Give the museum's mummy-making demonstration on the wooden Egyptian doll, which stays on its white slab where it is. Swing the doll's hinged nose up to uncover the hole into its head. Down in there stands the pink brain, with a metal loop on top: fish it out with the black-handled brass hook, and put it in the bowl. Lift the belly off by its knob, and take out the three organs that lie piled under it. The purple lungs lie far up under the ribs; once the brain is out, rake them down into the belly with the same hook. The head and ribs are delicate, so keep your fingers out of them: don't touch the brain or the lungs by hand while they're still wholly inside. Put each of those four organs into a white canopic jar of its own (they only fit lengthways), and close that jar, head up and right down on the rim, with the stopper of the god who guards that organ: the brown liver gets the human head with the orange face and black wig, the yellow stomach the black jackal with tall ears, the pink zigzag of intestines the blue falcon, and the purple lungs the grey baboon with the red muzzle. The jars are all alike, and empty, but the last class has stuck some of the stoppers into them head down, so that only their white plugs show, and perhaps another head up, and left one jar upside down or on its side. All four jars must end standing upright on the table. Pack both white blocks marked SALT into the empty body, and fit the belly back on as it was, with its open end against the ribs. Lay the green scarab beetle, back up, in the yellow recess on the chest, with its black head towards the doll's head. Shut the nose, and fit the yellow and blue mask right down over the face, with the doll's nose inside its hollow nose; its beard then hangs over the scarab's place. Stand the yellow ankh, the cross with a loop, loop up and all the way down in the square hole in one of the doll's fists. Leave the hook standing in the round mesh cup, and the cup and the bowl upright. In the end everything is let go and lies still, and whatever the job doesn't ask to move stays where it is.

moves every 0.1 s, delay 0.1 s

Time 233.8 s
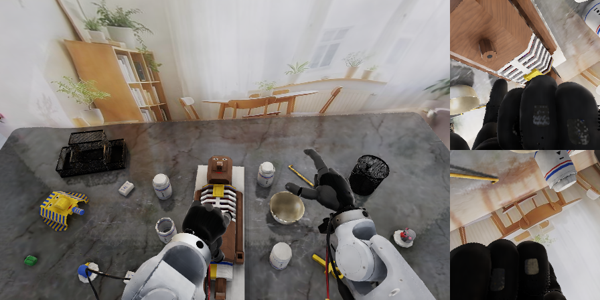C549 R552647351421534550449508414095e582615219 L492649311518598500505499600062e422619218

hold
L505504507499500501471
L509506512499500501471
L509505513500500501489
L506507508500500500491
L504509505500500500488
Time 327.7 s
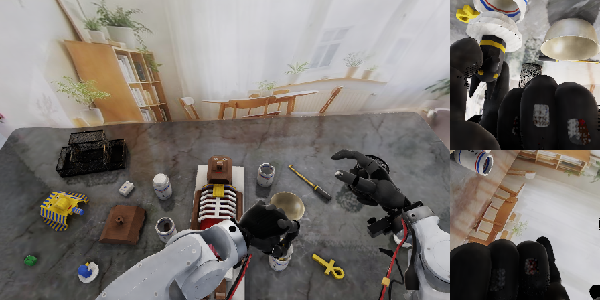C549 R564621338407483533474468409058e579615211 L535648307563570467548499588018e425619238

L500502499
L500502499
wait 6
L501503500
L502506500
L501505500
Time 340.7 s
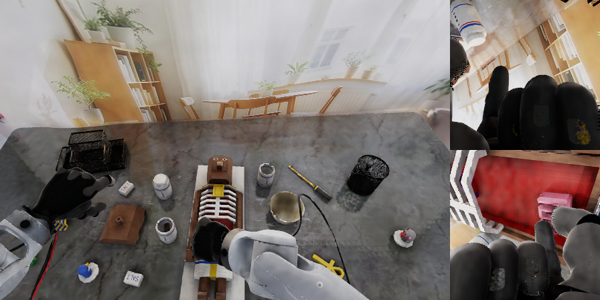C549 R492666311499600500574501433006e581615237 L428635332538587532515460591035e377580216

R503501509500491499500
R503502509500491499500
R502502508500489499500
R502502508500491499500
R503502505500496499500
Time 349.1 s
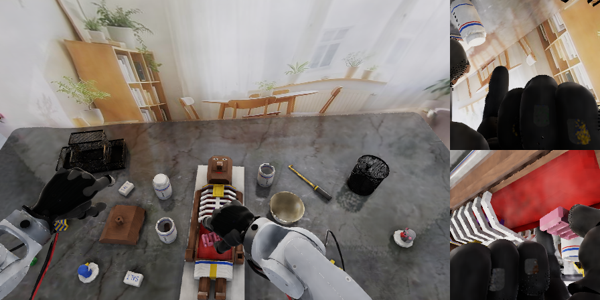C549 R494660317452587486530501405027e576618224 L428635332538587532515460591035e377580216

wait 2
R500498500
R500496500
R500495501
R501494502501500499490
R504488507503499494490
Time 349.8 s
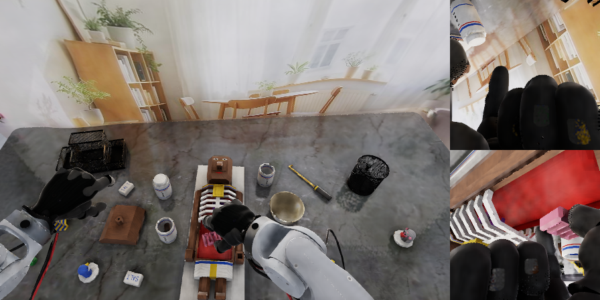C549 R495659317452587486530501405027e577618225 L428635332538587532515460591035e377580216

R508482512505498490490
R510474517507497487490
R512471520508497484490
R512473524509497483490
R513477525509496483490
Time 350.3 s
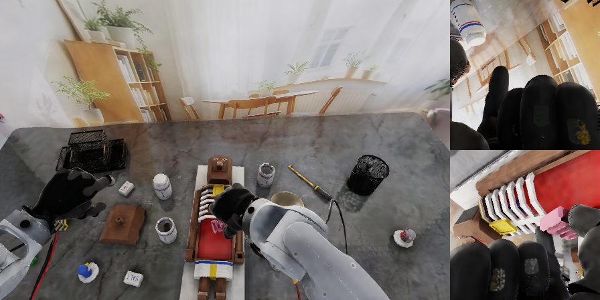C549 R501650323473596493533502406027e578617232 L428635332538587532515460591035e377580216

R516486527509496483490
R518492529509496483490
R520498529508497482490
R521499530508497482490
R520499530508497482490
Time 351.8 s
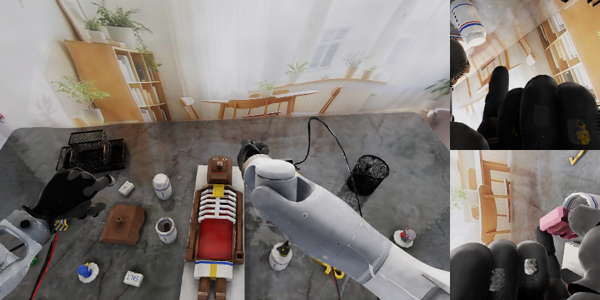C549 R529645364554577533550502414027e580605261 L428635332538587532515460591035e377580216

R509502513503499492490
R507502511503499493490
R503504508502499496490
R499507504501499498490
R499507503
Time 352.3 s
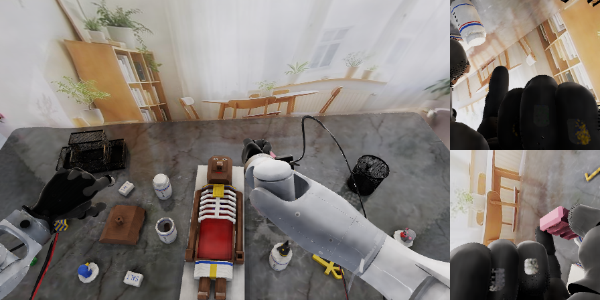C549 R533646369562569537552500414027e580604264 L428635332538587532515460591035e377580216

R499507502500499498490
R499506503
R498506503501499498490
R498503502
R498502500
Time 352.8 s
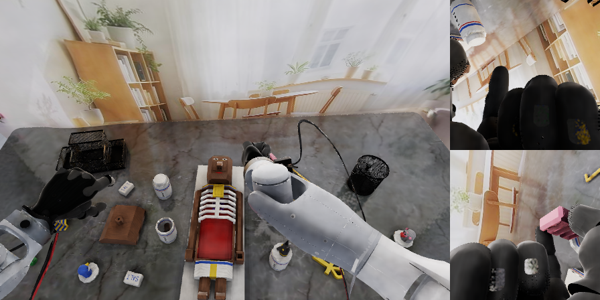C549 R534650370564567538552499415027e579604265 L428635332538587532515460591035e377580216

R497500500
R497500500
R497500501
R498500501
R498499500
R498499500
R498499500
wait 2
R498505501499501501490
R497511502498502502490
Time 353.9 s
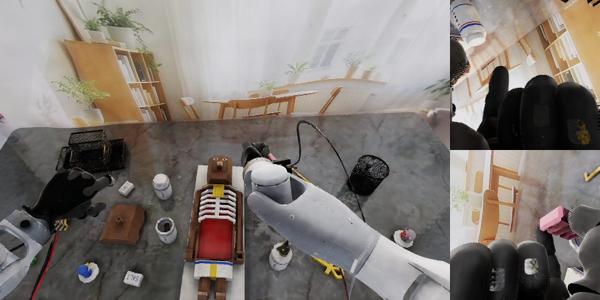C549 R534650370564567538552499415027e578604265 L428635332538587532515460591035e377580216

R497513501498502502490
R498510500
R498509500
R498506500
R498506499
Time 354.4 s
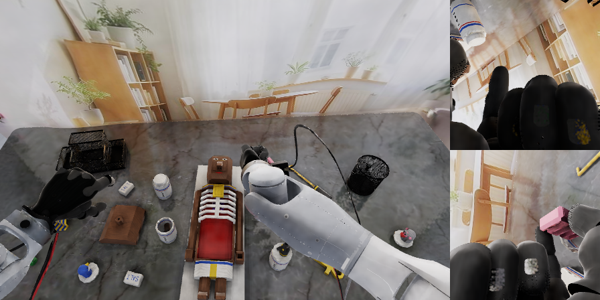C549 R533655370563569536550499413027e576605265 L428635332538587532515460591035e377580216

R498507499
R497509499
R497508499
R498505499
R499502499
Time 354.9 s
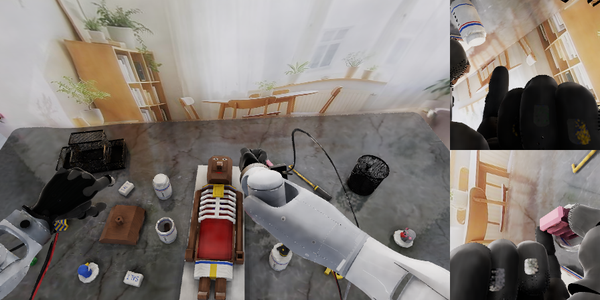C549 R533657370563569536550499414027e575605265 L428635332538587532515460591035e377580216

hold
hold
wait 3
R499501500500499500516
R499501500500499500516
R500500500500500500512
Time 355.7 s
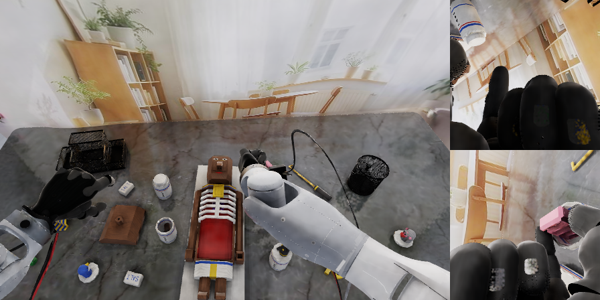C549 R532658370563569536551499414031e575605265 L428635332538587532515460591035e377580216

hold
hold
hold
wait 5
R501491501 L496507490497493500505
R501481502 L492515481493487500505
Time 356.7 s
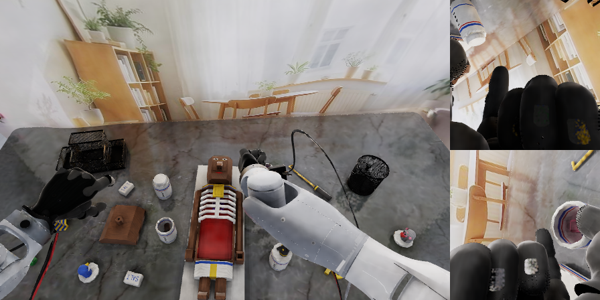C549 R532658370563569536551499414037e575605265 L428635332538587532515460591035e377580216

R505475504501500502500 L494520474491486499500
R509475504501500505500 L494518475491485499500
R519478503499501509500 L494518475491485499500
R524481502498502513500 L495518475492485499500
R530483502498503516500 L494518475492485499500
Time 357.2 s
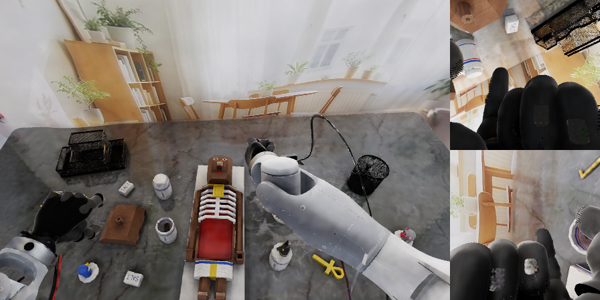C549 R536648370556576534550501414037e582603263 L422644321529591528487474596038e377577210

R531484501498502517500 L495518475492485498500
R533483501498503516500 L495519475491485498500
R533483501498503516500 L494519475491485499500
R521489502500502509500 L498510485495491499500
R520491502500502508500 L499509487496493499500
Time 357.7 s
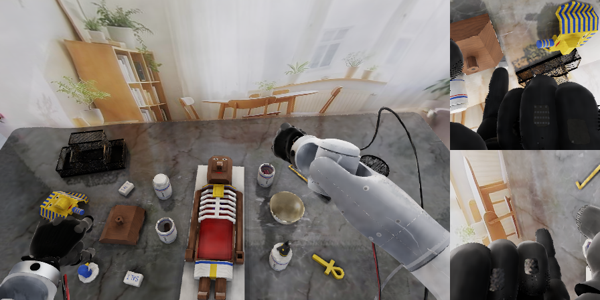C549 R549642370533590527546510412037e593600258 L418653310524594523463487592038e379580205

R516492500498501511500 L496511486495491499500
R523489501499502509500 L497512484494491499500e511513487
R514493501500501505500 L500506491497495500500e511512487
R511496501499501504500 L499504493498495499500
R510496501499501505500 L498505493498495499500
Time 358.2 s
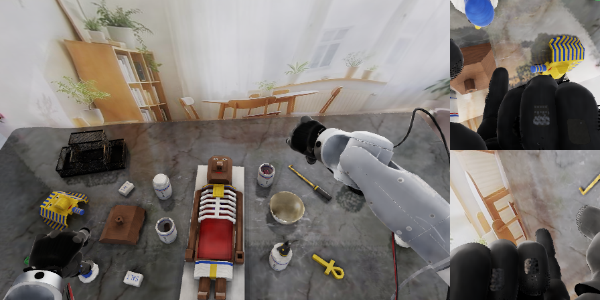C549 R557638370520595525542515410037e598597254 L416657304522596518450495587038e383584200

R512495501500501505500 L498505493498495499500
R510496500500501504500 L499505494498496500500e511510489
R509497500499501504500 L499505494498496500500e513512487
R509496501499501504500 L499505494498495499500
R509496501500501504500 L498504495498496499500
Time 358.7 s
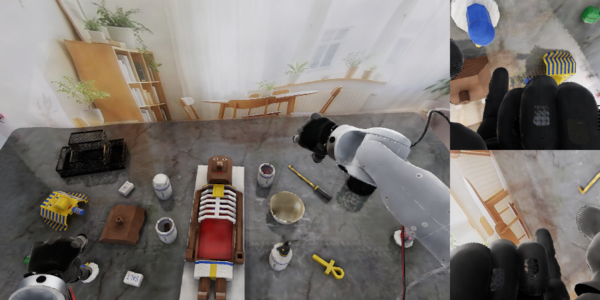C549 R561636370512597523539516410037e600596253 L415660301520596517443498582038e387588197

R507497501 L499502496
R505499501 L500501498e509506492
R502499501 Le509507492
hold
hold
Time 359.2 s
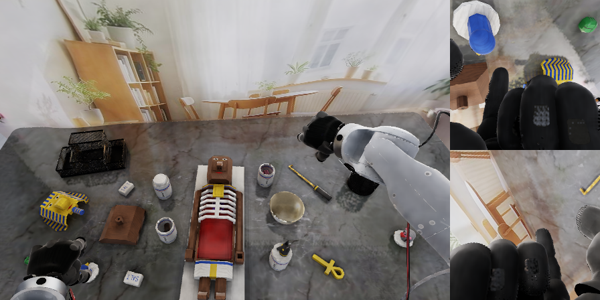C549 R563635370509597523538517409037e601596252 L415661299521597516441499581038e389590194

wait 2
L501507500
L501512500
L501514500
L501511501500499500488e514513495
L501509501500499500488e515513494
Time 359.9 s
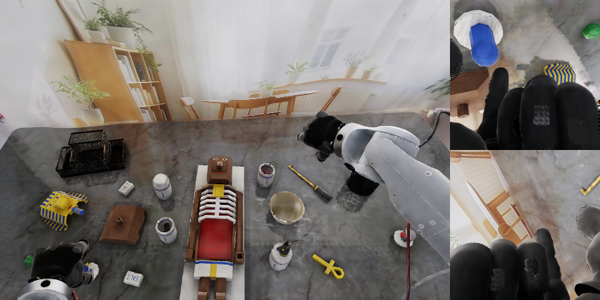C549 R563635371509597523538518409037e601596252 L415665299521597516441499581036e391592194

L500509501500499500495
L499506502
L501507501
L501507501
L501506501
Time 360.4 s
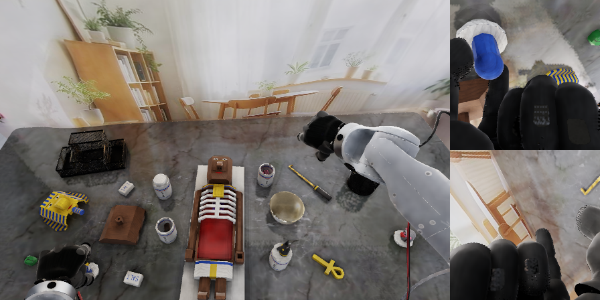C549 R563635371509597523538518409037e601596252 L415668300520597516441499580028e395595193

L501503501e507505497
Le506504497
hold
hold
hold
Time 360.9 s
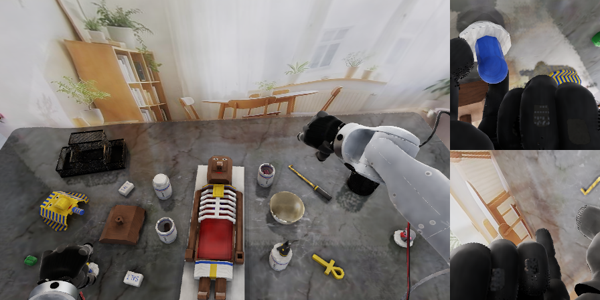C549 R563635371509597523538518409037e601596252 L416669300520597516441499581028e397597192

L499500500499500500472
L499500500499500500472
L500500500500500500485
L500500500500500500485
L500499501500500500485
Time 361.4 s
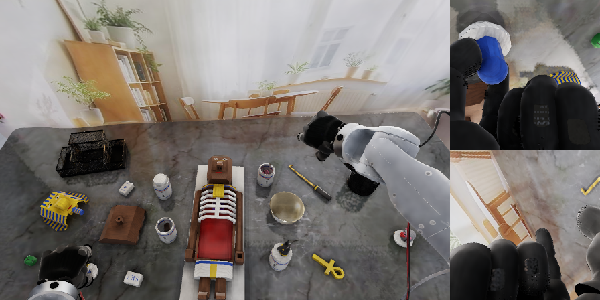C549 R563635371509597523538518409037e601596252 L415670300520597515441500581019e397597192

L500499501
L501500500
L501500500
L500499501
R500490500503501505500 L500494500
R500480500507502509500 L500488500
R501476499509503510500 L501483501
R500477498509502511500 L502481502
R500478498508502511500 L510475507501503500490
R501478498508503511500 L518469511501506500490e496499505
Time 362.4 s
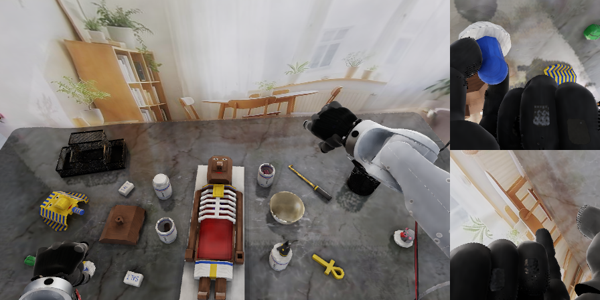C549 R563624371495593536531535412037e603596247 L416664300520597514441500581019e395595192

R500487498505502507500 L523467515501507500490e497502508
R500498498 L523468516501506500490
R499502498 L524470516501507500490
L528476517501508499490
L531481519502507499490
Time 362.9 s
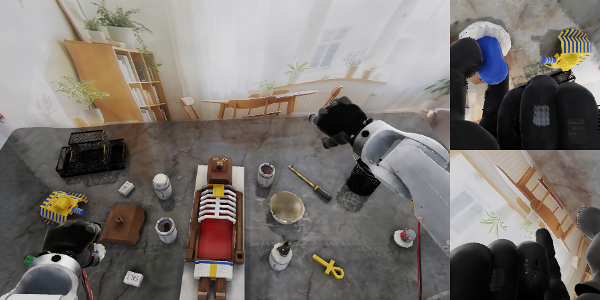C549 R564620371489590541526543413037e604596244 L426650306521597512450501587019e392595198

L529485518502507500490
L531490519501507499490
L533495520500507499490
L534498521501506500490
L534498521501506500490
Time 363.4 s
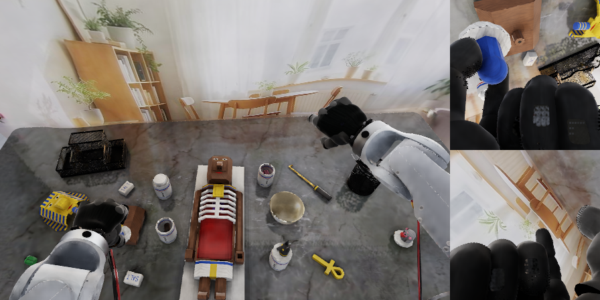C549 R564620371489590541526543413037e604596244 L441645315523597510460500592019e395603209

L535499520500507499490
L533498520501507500490
L533498520501507500490
L534499520500507500490
L533499521500506500490
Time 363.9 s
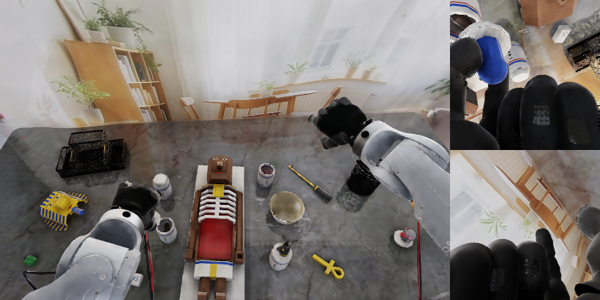C549 R564620371488590541526543413037e604596244 L456645323524597508470500595019e403610220

L533499521501506500490
L533499520501507500490
L534499520500507500490
L533498520500506500490
L533498520501506500490
